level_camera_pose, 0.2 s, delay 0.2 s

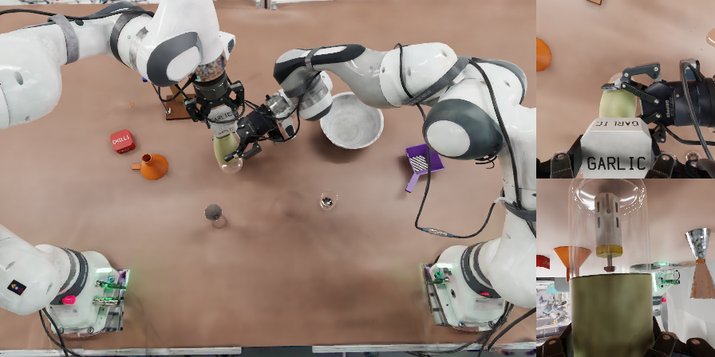R -140 919 412, -83 22 -51, 52 0 -86, 68. L -122 790 434, 5 99 -15, 92 1 39, 62. Camera 1055, -1 94 33, 100 1 0
R465730353417522449552500414068 L470697359505599485592501539062

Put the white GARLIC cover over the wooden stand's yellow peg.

R465730353417522449552500414028 L466683364504599488593500536022
